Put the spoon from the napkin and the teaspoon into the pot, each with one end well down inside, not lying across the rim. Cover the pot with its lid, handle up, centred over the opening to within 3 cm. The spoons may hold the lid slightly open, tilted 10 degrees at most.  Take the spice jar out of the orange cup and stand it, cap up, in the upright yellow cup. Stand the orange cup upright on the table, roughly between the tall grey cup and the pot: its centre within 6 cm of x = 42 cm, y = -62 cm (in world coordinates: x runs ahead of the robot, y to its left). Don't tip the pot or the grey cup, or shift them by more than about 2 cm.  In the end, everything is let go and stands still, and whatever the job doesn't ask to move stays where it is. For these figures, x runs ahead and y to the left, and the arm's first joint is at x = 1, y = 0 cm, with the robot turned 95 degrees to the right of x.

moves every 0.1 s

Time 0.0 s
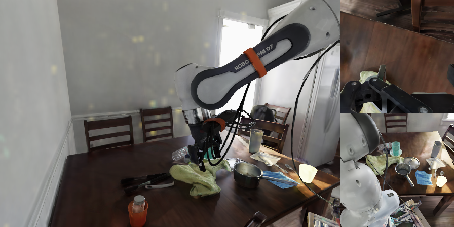C514 R541580384532595498429523433088e618470334

R512502508500501501460
R523504515501503502460
R544508528501505503460
R560510539502506505466
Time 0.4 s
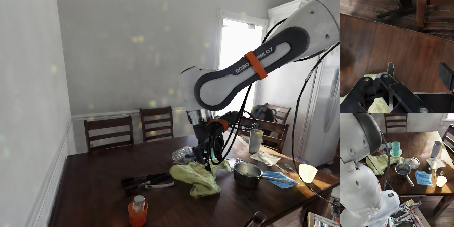C514 R547582389532595496426522437064e620469334

R574510546503507507474
R581510548504507508484
R584510547504507508493
R583510545504507508500
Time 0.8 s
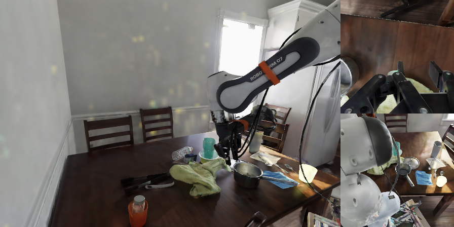C514 R570586405526596495419519445043e628469331

R581511544504507508500
R579511544504507507500
R578512545504507507500
R577512546504507507500
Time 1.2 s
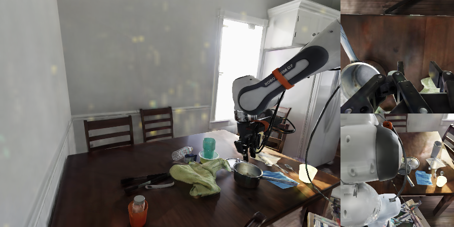C514 R594590420519598495412514454043e633469330

R577512547504507507500
R576514548503506506500
R576515550503506506500
R576516553503507505500
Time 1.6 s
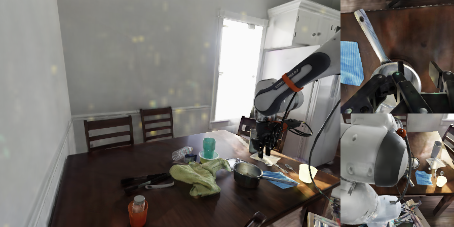C514 R617594433511599497408509463043e634469335

R576516556502507505500
R575516558502508505500
R576519560502507504500
R576522561502507503500
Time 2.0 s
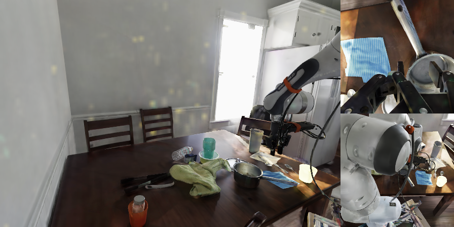C514 R640598448504600499404503472043e632471347

R577527561501506502500
R577530562501506502500
R577535562500505501500
R578538562500505500500
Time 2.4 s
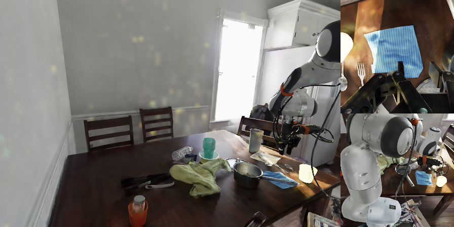C514 R662605463500600500402500481043e628477367

R577543561500504500500
R574546560499504500500
R571548558499503501500
R569549558498503501500
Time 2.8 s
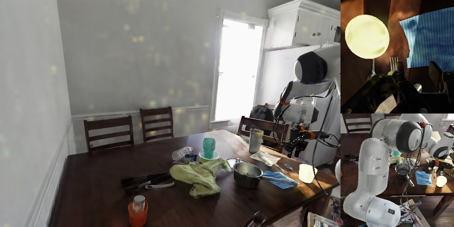C514 R685617477502600501401502487043e632492388

R563546555499502502500
R558542552499502502500
R544533543
R532524536
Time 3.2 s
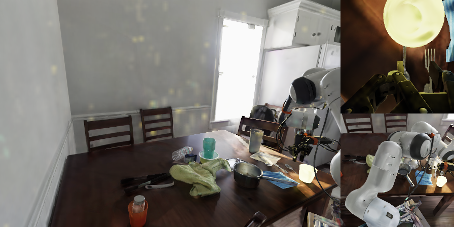C514 R702629488502600499400502491043e640508400

R517514526
R506505519
R500500513
R498498509
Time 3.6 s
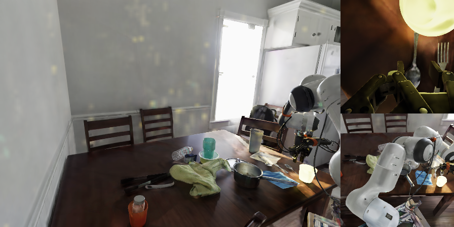C514 R705632493502600499400502490043e643515403

R498498507
R499499505
R500500504
R500501502
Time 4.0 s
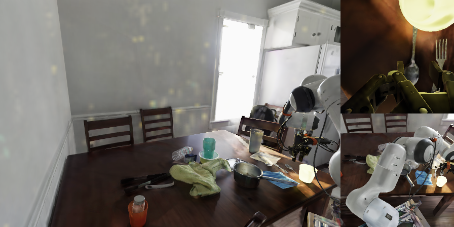C514 R705631494500600499401500490043e644515404

hold
hold
hold
hold
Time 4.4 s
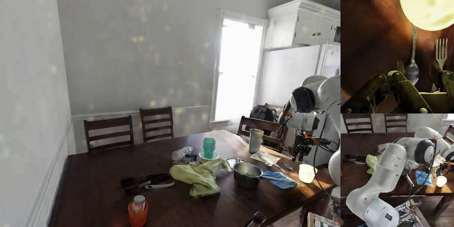C514 R705632494500600500401500489043e645516404

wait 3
R499509498500502500500
R497520496500504500500
R497531495500504499500
R498539495500505499500
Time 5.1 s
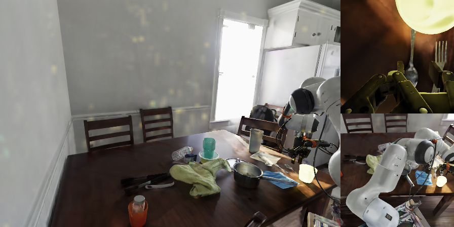C514 R703636493498600499400498490043e645518405

R500538497501504498500
R502533499501504498500
R503525501502504498500
R503518503502503498500
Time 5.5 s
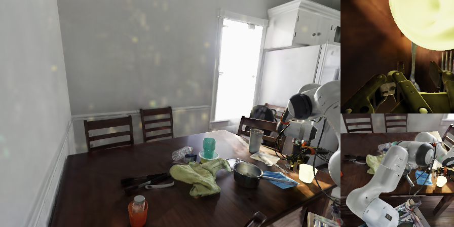C514 R703646491498600498400498491043e645523406

R504512505502503498500
R504508505502503498500
R504505506502503498500
R504503505502503498500
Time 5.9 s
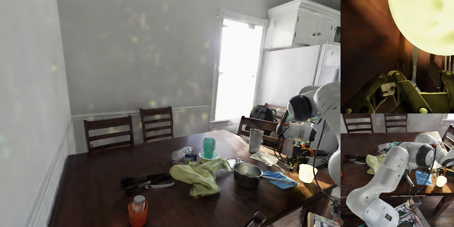C514 R703649491498600498400498491043e645524407

R503502505502503498500
R503502505502503498500
R503502505502503498500
R503502503502503498500
